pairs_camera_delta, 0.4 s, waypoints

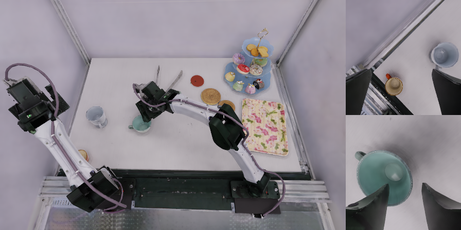R -119 7 999, -52 16 84, 68 -51 52, 44. L -457 -8 758, -54 -15 83, 70 -62 35, 86. Camera 941, -2 -50 -86

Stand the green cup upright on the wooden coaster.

R: position x=-7 y=+4 z=+24 rotation rx=+2.1 ry=-1.8 rz=+1.2 grip=-1 | L: position x=+0 y=+0 z=+0 rotation rx=-0.1 ry=+0.0 rz=-0.1
